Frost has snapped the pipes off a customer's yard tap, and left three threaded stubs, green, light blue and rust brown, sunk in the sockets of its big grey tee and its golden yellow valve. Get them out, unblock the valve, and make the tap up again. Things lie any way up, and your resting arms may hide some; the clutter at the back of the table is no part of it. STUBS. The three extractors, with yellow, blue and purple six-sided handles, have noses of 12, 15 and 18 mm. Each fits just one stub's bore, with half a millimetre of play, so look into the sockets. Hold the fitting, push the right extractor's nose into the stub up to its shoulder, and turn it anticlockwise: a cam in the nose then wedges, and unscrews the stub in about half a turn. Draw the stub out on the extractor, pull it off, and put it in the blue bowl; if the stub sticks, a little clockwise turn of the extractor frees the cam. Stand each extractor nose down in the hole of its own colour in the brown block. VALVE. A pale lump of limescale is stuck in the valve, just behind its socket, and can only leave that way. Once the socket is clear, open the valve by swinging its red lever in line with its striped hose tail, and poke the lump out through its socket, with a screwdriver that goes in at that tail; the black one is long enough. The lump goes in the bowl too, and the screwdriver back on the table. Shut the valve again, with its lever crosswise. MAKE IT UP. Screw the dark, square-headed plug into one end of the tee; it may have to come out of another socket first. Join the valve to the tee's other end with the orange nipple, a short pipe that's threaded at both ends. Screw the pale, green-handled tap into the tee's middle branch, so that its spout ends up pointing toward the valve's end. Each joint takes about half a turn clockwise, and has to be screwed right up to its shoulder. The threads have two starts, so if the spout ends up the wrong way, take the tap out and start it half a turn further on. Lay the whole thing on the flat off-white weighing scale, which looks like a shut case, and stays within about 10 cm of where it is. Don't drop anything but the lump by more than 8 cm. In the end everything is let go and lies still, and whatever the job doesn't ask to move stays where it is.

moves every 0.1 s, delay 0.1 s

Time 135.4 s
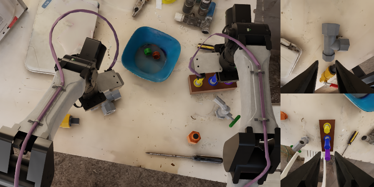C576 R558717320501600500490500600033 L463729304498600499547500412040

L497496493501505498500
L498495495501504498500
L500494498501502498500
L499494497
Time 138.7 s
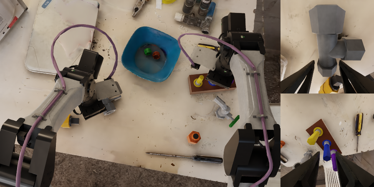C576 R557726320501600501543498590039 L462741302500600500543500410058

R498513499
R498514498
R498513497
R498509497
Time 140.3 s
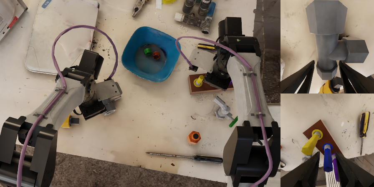C576 R556731319501600501545499590039 L462742302500600500543500410058

R500499501500500500462 L499500500500500500460
R500499501500500500484 L500500500500500500461
R500499500500500500486 L500500500500500500461
R500499500500500500486 L499500500500500500461
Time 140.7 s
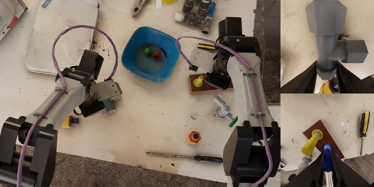C576 R556731319501600501545499590016 L462742302500600500543500410040

R500499500500500500486
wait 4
R500496500 L500491500
R500492500 L500482501
R500487500 L500471501
R500482500 L500460501
R500480500 L502458506
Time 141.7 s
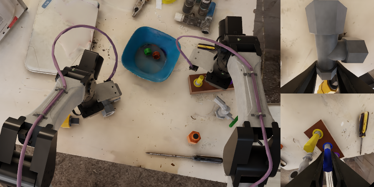C576 R556728319501600501545499590016 L461740300498600495543496410040

R500479499 L503459508505500499490
R500474499 L502469507505500498490
R500469499 L502477505504500499490
R500465503503502498490 L503483504503498498490
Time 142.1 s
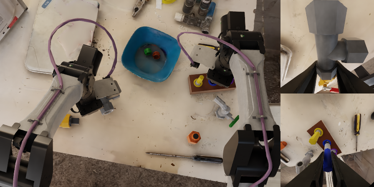C576 R556723320501600502545498590016 L461734301498600496543497410040

R501466504504503497490 L504484505503497497490
R500470507508507496490 L505486504503494496490
R501469512512510495490 L507487502502492495490
R498468515516513495490 L509488500500489493490
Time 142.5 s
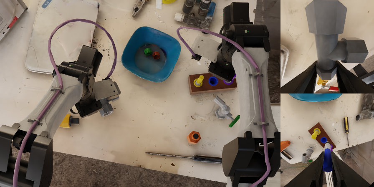C576 R556713322504600508547491588016 L461734300498600494544496411040

R495467520519515495490 L510490498499487492490
R486473518519516496490 L512491497498485491490
R480481514518518497490 L514491496497483491490
R471491508516519499490 L516492494496481490490
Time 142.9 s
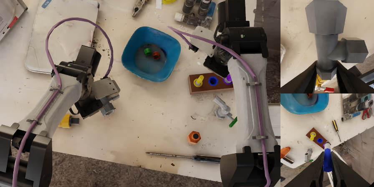C576 R552703325510597522557476579016 L462734299502600492553492416040

R465495505516520501490 L516493492495479489490
R470496506515518502490 L515494493495482490490
R470496504516519503490 L515494493494481490490
R470496502516520504490 L516493493494481490490
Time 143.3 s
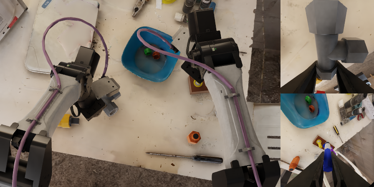C576 R540702323514594530567468567016 L464734296509599488565485425040

R470497499516519504490 L516493493493481490490
R467498496516519506490 L516494492492481490490
R467499494516519507490 L516493492491480490490
R470500493516519507490 L515494492491480490490
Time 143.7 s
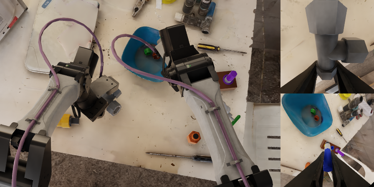C576 R528703319516592537576465554016 L467734295517597485575477438040

R470500491517519508490 L515494492490480490490
R470501489517520510490 L516494492490480490490
R474500490517519510490 L515493494491481491490
R475499490517519511490 L516492494490481491490
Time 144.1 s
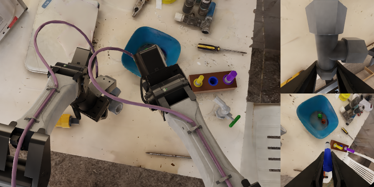C576 R517705311517589543585465539016 L469734293525595481583469453040

R476500488518519512490 L516491495490480490490
R476500484518520513490 L516490496489480490490
R476500482519520514490 L516490496489479490490
R478498483520520516490 L516489497488479490490
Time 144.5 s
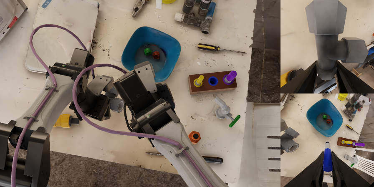C576 R508707302515585550592469524016 L471733292533592479587462470040

R480498483520520518490 L517488497488479489490
R483497484520521520490 L517487498488479489490
R483496484520520521490 L517486498488479489490
R486495486520519521490 L517486498488481490490
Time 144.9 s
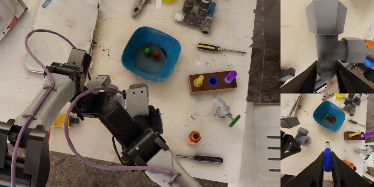C576 R501709292512580559598481507016 L474732292542588477589455490040

R488494488519518521490 L516486498488482490490
R490493489518518522490 L516486498488483490490
R490493489517517523490 L515486499488483490490
R491493488516516523490 L515485498488484490490
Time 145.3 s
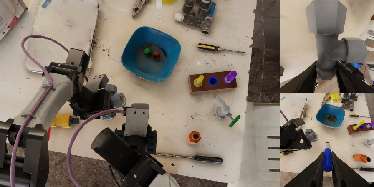C576 R497709283506573568600498493016 L476731291549584476587451508040

R491493488516515524490 L516485498487484489490
R491493487515515525490 L517484497487485489490
R491493486514514526490 L518484496487485489490
R490492487513513527490 L519482495487487489490
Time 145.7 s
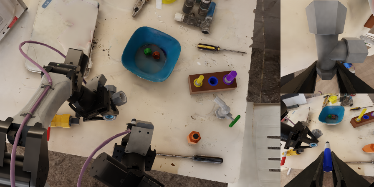C576 R494709276499567574597519484016 L478729291556579476583449525040

R491492489512512526490 L519482495488488489490
R493491495510510521490 L518483496490491490490
R493492498509509519490 L517483495491493491490
R494492499508508517490 L517484495492494491490
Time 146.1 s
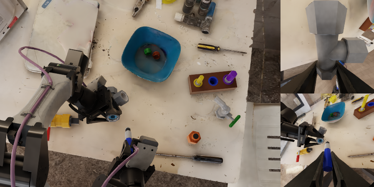C576 R491709269491561579589540480016 L481727290562575475577449537040

R494494498507507515490 L516484495493495491490
R496494500506506512490 L515485495494496492490
R496496504506507512490 L515485495494496492490
R496499506505507513490 L515485495494496492490
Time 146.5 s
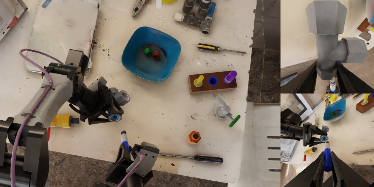C576 R489708267486557581582552478016 L483726290564572474575449542040

R497499506505506511490 L514486495495497493490
R498500508505506509490 L512487496496498493490
R498500511504505507490 L511487497497498493490
R499501510504504505490 L510487497497499493490
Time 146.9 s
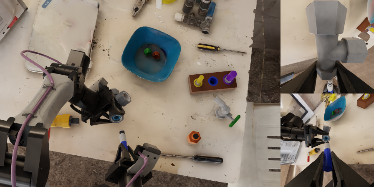C576 R488709268483555582577559476016 L484726289565571474574449545040

R500502509504504503490 L510487497497499494490
R500503507503503501490 L509489497498499494490
R501503507503503500490 L507491499499499496490
R502503506503503500490 L504493501500499497490
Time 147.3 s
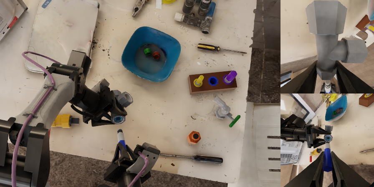C576 R487708268482554582575561476016 L485724288568568472571448547040

R501503506503503500490 L501495501
R502503506502503500490 L500496502
R502501505502503500490 L500497502
R502499503 L500497502
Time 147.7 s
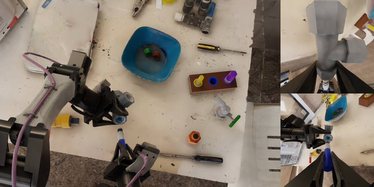C576 R487709269484553583575561476016 L486724288570566471570447548040

L500497502
L500498502
L500498502
L500500502
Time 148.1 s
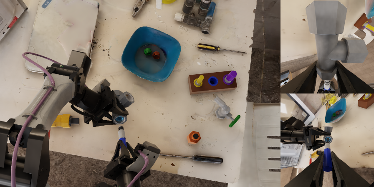C576 R488709270485551584574562476016 L486723288570566472570447548040

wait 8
R500503502499500500490
R500504505499500502490
R499506508498500503490
R497505509498500505490
R493503507498499505490
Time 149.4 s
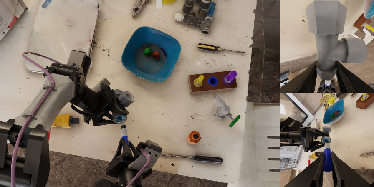C576 R489710271487552584574562473016 L486723288570566472570446547040

R491503506498498505490
R491503506498498506490
R492502506499498506490
R492501505499498506490
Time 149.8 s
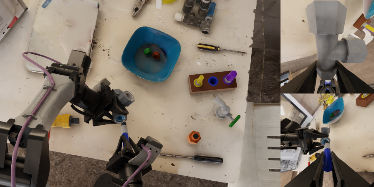C576 R489712274487553584572564472016 L486723289570566473570446547040

R492501504499498505490
R492501503499498504490
R493500502499498504490
R493499501499498503490
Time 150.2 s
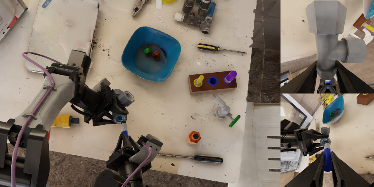C576 R489713275486553584571565471016 L486723289570566473570446547040

R493498501499498503490
R494499500499498503490
R494498500499498503490
R494498500500498503490
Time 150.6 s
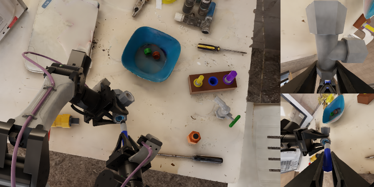C576 R488713275485553584570565471016 L486723289570566473570446547040

R495498501
R497498501
hold
hold
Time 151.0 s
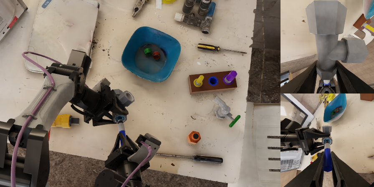C576 R487712275483553583569567472016 L486723289570566473570446547040

hold
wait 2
R500501501
R500501503499500500490
R500501504
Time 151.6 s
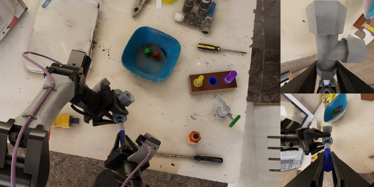C576 R487712275483553583569567472016 L486723289570566473570446547040

R499501504
R498499502
R497498501
R497497501
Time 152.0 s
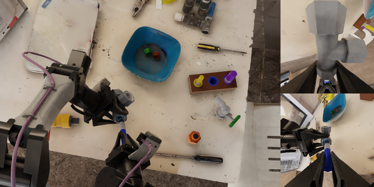C576 R488713276483554583569566471016 L486723289570566473570446547040

R497497501
R497497501
R498497501
R498497501
R498497502
R498497501
R498497501
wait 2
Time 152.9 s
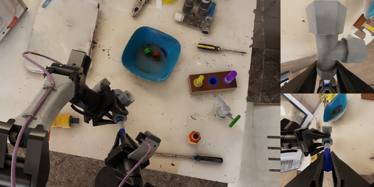C576 R487713276483553583569567472016 L486723289570566473570446547040

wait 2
R500501501500501501490
R499502502
R499502503500501502490
R499502504500502503490
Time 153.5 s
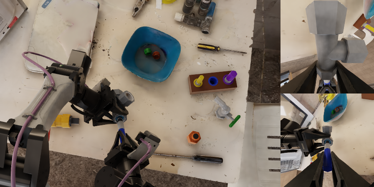C576 R487713276483553583569567471016 L486723289570566473570446547040

R499501505499504507490
R498502506498506510490
R498502506497509515490
R498503505496511518490
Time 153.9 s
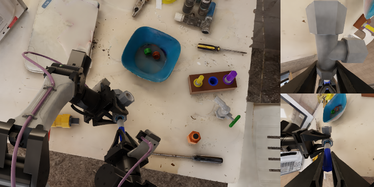C576 R486714278483553583565570469016 L486723289570566473570446547040

R499503505495513521490
R499503505495514523490
R499504505494515524490
R499504505494515524490 L500499498
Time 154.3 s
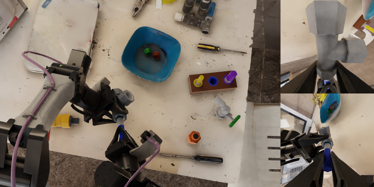C576 R486715279483553583547578460016 L486723289569567473570446546040

R499504505494515523490 L500499497
R499505505494514523490 L500498497
R500504504495512519490 L500498497
R500504503496509515490 L500498497
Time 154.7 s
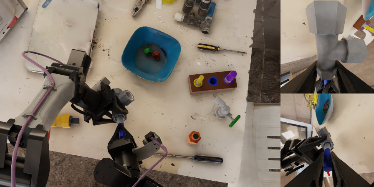C576 R486715281484553583524584451016 L486723289569567473570446546040

R500503502497506510490 L500499497
R500503502498504506490 L500499497
R500503502499502504490 L500499498
R500503502499502503490 L500499498
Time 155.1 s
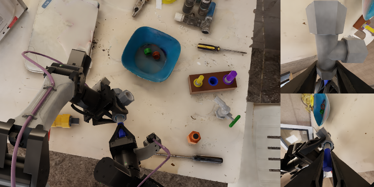C576 R486716281483553583514585449016 L486723289569567474570446546040

R500503501 L501499497
R501503501 L501499497
R501503501 L501499497
R501503500 L501499497
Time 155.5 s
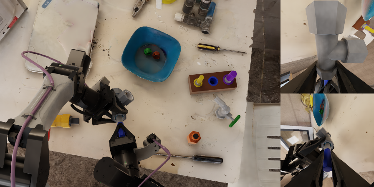C576 R486716281483553583511585448016 L486723289569567474570446546040

R501502500 L501499497
R501502500 L501499496
R501502500 L501499497
R501502500 L501499497
R501502500 L501499497
R501502499503489482490 L501499497498502502490
R501501499507478466490 L501499496498504505490
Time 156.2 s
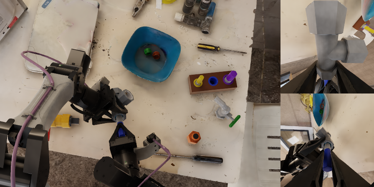C576 R486716282483553583511585449016 L486723290569567474570446546040

R502501499510469452490 L500499496497506508490
R502501498512465444490 L500500495497507510490
R501502496513462440490 L499501494496507511490
R500502494513460438490 L498501492496508512490
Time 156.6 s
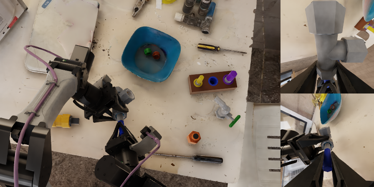C576 R486715282484552584554576463016 L486723291564571471575451544040

R500502494513459437490 L498501492496508513490
R500501494513459437490 L498501492496508513490
R500501493513459437490 L498501491496507512490
R500501493513459437490 L497501491495507513490
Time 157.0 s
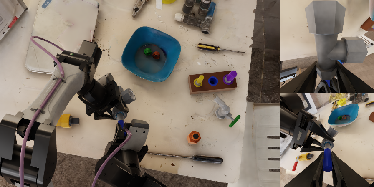C576 R486715282484552584594534497016 L486723291554577466582459539040

R500500493513458437490 L497501491495506511490
R500499493513458438490 L497501490495505510490
R499499492513458438490 L497500490496503507490
R499499492512458439490 L497500491496502506490
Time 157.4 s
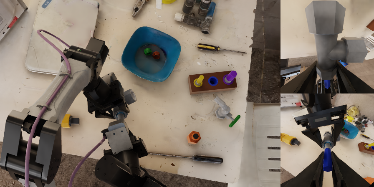C576 R486716282485552584591475532016 L486723291547580463587465535040

R499499492512459439490 L497500491496501505490
R499499492512459439490 L497500491496501505490
R499498492513458439490 L498499492497501504490
R499498493513458438490 L498499492497501503490
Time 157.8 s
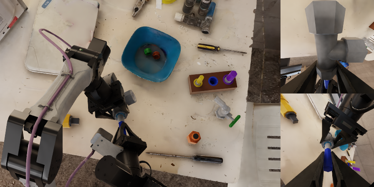C576 R486716281484553583538426555016 L486724290544581462588469535040

R499498493513459439490 L498498493497500501490
R499498493513459439490 L499498494497500501490
R499498494513459439490 L499498495
R499498494513459438490 L500498495
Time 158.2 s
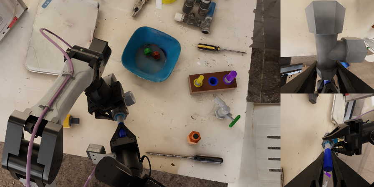C576 R486716281484553583480416550016 L485724290542582461589470535040

R499499494513459438490 L500499496
R499499494513459437490 L500498496
R500498493509469454490 L500498496
R500498492506480470490 L500498496
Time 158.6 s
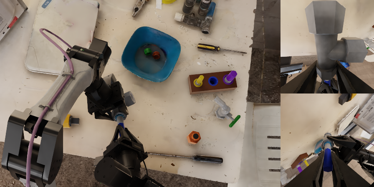C576 R486715280484553583424439524016 L485724290542582461589471535040

R501497491503488483490 L500499496
R501497491501492489490 L500499497
R502496490501495492490
R502495489500496494490
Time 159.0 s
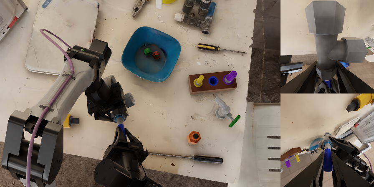C576 R486715279483554583413453513016 L485723289542581459589472535040

R502494489500497495490
R503494488501497495490 L501501503
R504493487501497495490 L501501505
R505492487501497495490 L500502506503500499490
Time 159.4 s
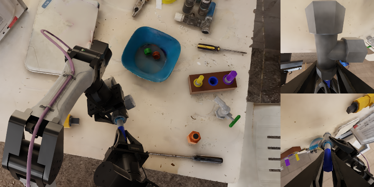C576 R487714278483554582411455511016 L485723287542580457589473536040

R505493488501497495490 L499503507504500500490
R505493488501497495490 L499504509505500500490
R504492487502498495490 L498505511506500500490
R504492487502498496490 L498505512506500501490
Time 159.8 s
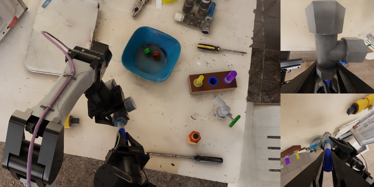C576 R487713276483555582410457510016 L486722285543578455589473537040

R504491487502498496490 L498505513507500501490
R505491487502497496490 L498505512507500501490
R504491488502498496490 L497504511506500501490
R504492490502498497490 L497503507504500501490
